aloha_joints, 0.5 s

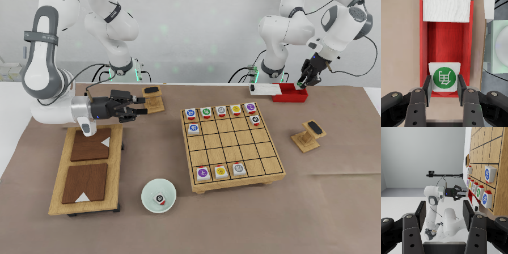R joints -14 11 6 -122 81 82 -43, 516 -198 252, -8 100 0, 0 0 -100, 53. L joints -22 -72 45 -170 33 103 79, 228 473 86, 0 -19 -98, -100 -2 1, 36. Camera 1052 -54 873, -59 1 -81, 0 100 2
[-0.384, -1.259, 0.792, -2.965, 0.570, 1.794, 1.383, 0.41, -0.250, 0.192, 0.101, -2.123, 1.409, 1.429, -0.750, 0.60]

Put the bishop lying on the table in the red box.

[-0.391, -1.268, 0.836, -2.956, 0.588, 1.786, 1.414, 0.00, -0.250, 0.192, 0.101, -2.123, 1.409, 1.429, -0.750, 0.59]
